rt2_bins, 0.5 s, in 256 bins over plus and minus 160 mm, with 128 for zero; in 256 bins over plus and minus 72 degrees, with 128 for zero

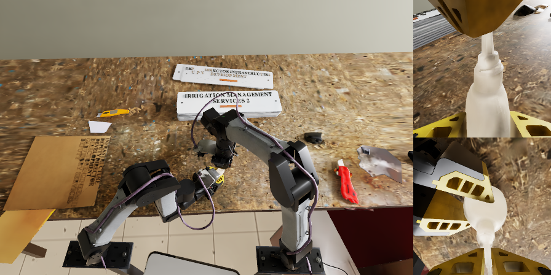R 301 -90 105, 0 0 -100, 97 -25 0, 5. L 294 -78 33, 69 -71 -12, -72 -68 -12, 28. Camera -146 -37 914, 57 1 -82, 3 -100 1

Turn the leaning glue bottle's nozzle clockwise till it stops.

0 129 128 128 127 125 55 255 128 128 128 128 128 128 201
